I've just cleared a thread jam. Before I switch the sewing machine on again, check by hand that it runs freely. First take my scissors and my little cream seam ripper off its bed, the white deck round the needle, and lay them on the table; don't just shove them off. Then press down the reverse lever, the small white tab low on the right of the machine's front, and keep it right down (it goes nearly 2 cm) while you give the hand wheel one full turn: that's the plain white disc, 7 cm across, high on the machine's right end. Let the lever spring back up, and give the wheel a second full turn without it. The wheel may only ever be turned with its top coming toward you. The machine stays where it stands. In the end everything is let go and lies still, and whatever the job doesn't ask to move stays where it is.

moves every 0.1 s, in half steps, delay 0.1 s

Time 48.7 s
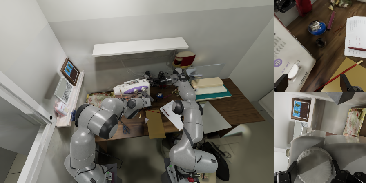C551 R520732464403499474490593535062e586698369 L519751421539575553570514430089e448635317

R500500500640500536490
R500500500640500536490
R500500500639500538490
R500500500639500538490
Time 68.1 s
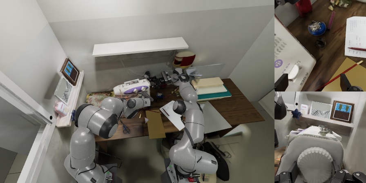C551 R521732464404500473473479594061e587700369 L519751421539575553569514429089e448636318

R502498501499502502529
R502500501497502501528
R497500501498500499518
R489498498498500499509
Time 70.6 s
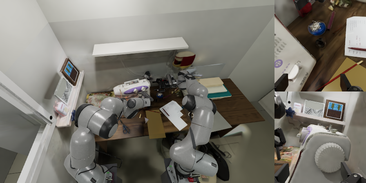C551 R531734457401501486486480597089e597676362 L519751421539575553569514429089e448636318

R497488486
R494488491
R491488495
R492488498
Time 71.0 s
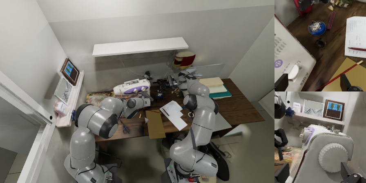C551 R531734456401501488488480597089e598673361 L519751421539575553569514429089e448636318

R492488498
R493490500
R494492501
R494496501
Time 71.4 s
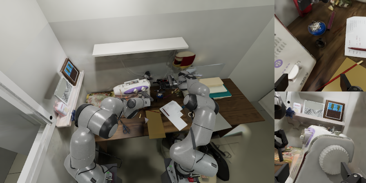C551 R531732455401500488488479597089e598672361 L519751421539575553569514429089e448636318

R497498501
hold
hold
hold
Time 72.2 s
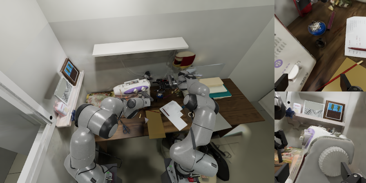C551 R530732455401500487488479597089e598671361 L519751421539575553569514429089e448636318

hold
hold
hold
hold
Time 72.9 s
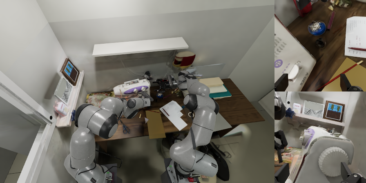C551 R531732456401500488488479597089e598671361 L519751421539575553569514429089e448636318

done
